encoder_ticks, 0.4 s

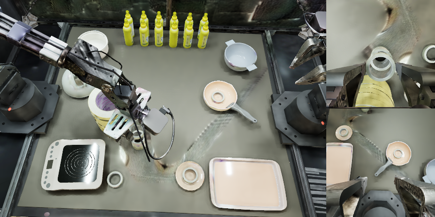R joints 2 -62 40 -2 82 1, -3 -323 267, -2 51 -86, 100 4 0, 43. L joints -15 7 18 -3 55 18, -106 77 109, -12 -19 -97, -88 48 1, 45. Camera -368 2 730, 48 0 -88, 4 -100 2
2075,1346,2500,2030,2983,2064,43,1875,2123,2249,2010,2674,2254,45

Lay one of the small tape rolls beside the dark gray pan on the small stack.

2075,1346,2500,2030,2983,2064,44,1876,2135,2249,2005,2669,2258,34
